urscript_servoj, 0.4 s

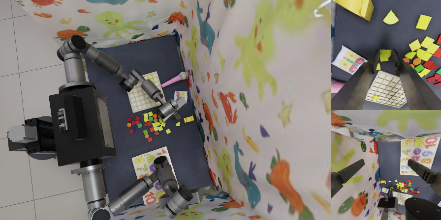R joints -23 111 114 -114 119 -143 -145, 376 -374 319, 28 -1 -96, -96 1 -28, 92. L joints -131 -117 144 -67 -20 110 -2, 409 28 51, 1 0 -100, -88 -47 -1, 23. Camera 317 -184 1439, 4 17 -98, 98 -22 0
servoj([-0.4067, 1.9443, 1.9859, -1.9954, 2.0764, -2.4939, -2.5287]) # right
rq_move(0) # right
servoj([-2.2838, -2.0480, 2.5181, -1.1641, -0.3499, 1.9185, -0.0428]) # left
rq_move(190) # left

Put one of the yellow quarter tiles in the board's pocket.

servoj([-2.2786, -2.0370, 2.5170, -1.1871, -0.3556, 1.9240, -0.0427]) # left
rq_move(255) # left
